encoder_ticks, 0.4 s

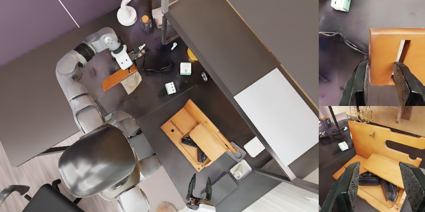R joints 13 -35 -51 -33 39 44 70, 209 -211 228, 68 69 -24, 70 -71 -7, 45. L joints 4 86 3 23 -21 -32 -78, 205 310 131, 19 -43 -88, -98 -1 -21, 26. Camera 157 -12 875, 8 14 -99, 86 -50 0
2194,1644,1466,1673,2487,2550,2850,45,2090,3028,2085,2310,1808,1681,1165,26

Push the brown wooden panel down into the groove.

2129,1612,1533,1688,2496,2557,2848,45,2262,3028,2178,2108,1529,1932,1324,0
